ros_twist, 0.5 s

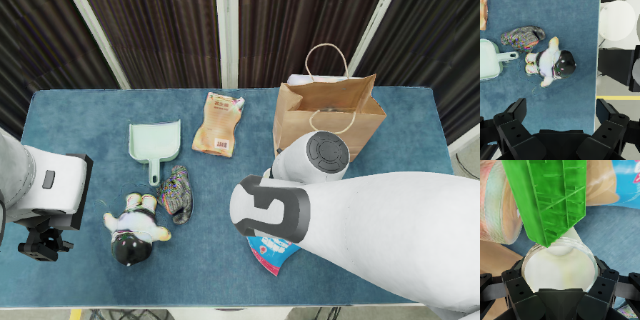R 484 -98 63, 18 17 -97, -67 74 1, 72. L 330 248 316, 0 0 -100, -100 0 0, 85. Camera 213 -29 866, 38 2 -93, 3 -100 -1

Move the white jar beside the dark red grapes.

right_twist: {linear: {x: 0.007, y: 0.024, z: 0.056}, angular: {x: 0.00, y: 0.00, z: 0.01}}
right_gripper: {position: 0.068}
left_twist: {linear: {x: 0.000, y: 0.000, z: 0.000}, angular: {x: 0.00, y: 0.00, z: 0.00}}
left_gripper: {position: 0.085}
